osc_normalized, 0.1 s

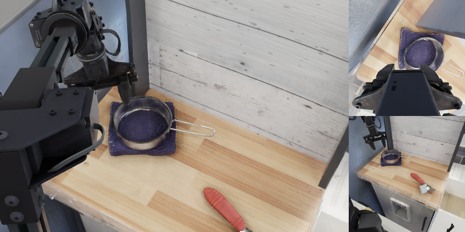R 302 186 98, 7 -12 -99, 64 -76 14, 39. Camera -20 -120 606, 53 32 -78, 52 -86 0

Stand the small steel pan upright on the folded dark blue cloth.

[0.000, 0.000, 0.000, 0.000, 0.000, 0.000, -0.57]
